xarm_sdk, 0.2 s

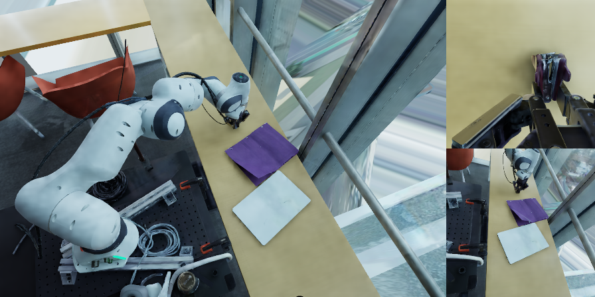R 611 427 19, 0 3 -100, 100 6 0, 22. Camera 290 -291 1107, 17 48 -86, 94 -33 0
arm.set_servo_cartesian([611.5, 426.8, 19.1, -179.9, -1.5, 93.5])
arm.set_gripper_position(211)

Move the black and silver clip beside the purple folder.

arm.set_servo_cartesian([610.0, 428.9, 22.7, -179.7, 0.0, 93.6])
arm.set_gripper_position(579)
